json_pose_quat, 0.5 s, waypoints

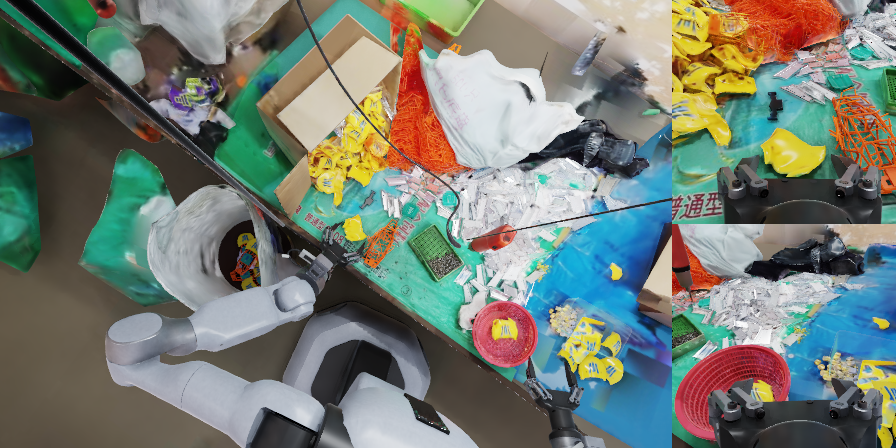R 288 -324 134, 77 23 -60, 26 -96 -3, 90. L 393 246 12, 75 -22 -63, -29 -96 0, 83. Camera 276 249 1256, 9 4 -99, 41 -91 0
{"right": {"position": [0.288, -0.324, 0.134], "rotation": [0.074, -0.888, -0.112, -0.440], "gripper": 0.090}, "left": {"position": [0.393, 0.246, 0.012], "rotation": [0.063, 0.893, -0.131, 0.427], "gripper": 0.083}}

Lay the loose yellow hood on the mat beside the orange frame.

{"left": {"position": [0.373, 0.252, 0.039], "rotation": [0.062, 0.893, -0.131, 0.427]}}
